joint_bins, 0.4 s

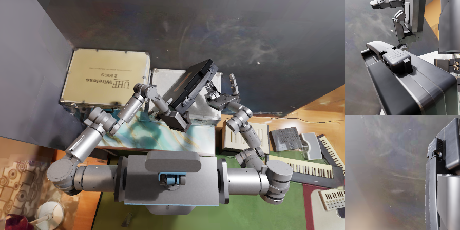R joints 133 -89 53 92 20 -84 15, 575 -279 481, 77 28 57, -9 -84 53, 162, tips -100 3 163, -212 -170 119, -193 -197 118, -51 -80 43, -35 -101 41. L joints -159 -113 -62 23 -54 -94 -10, 416 -35 415, 89 -39 -24, -45 -85 -27, 76, tips -105 13 159, -142 126 146, -110 135 150, -47 84 41, -28 103 41. Camera -13 3 1482, 34 0 -94, 2 -100 1

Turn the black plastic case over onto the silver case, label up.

119 124 121 137 115 117 142 254 128 128 128 128 128 128 128 128 128 128 128 128 128 128 128 145 124 131 156 160 119 129 93 128 128 128 128 128 128 128 128 128 128 128 128 128 128 128
